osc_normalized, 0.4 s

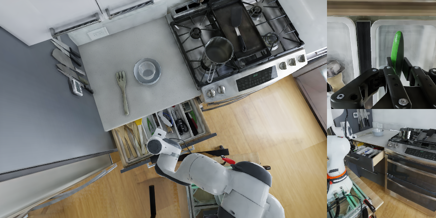R 304 418 -106, 8 0 -100, -26 97 -2, 21. Camera 314 361 1017, 18 -1 -98, -11 -99 -1

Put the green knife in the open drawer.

[0.014, 0.006, -0.061, 0.000, 0.000, 0.000, 0.99]
